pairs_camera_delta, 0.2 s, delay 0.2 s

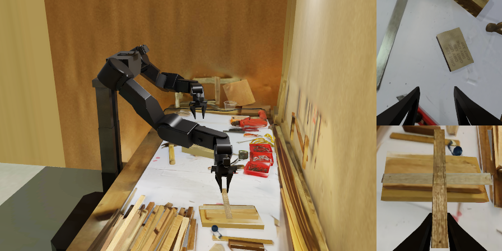R 144 256 1444, -1 92 -40, -100 -2 -1, 21. L 65 -50 2155, 9 99 -13, -98 6 -19, 46. Camera 807, 0 -94 -34

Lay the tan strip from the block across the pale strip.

R: position x=+3 y=+1 z=-2 rotation rx=-0.1 ry=+0.2 rz=-1.1 grip=-21 | L: position x=+0 y=+0 z=+0 rotation rx=+0.1 ry=+0.0 rz=+0.0 grip=+1
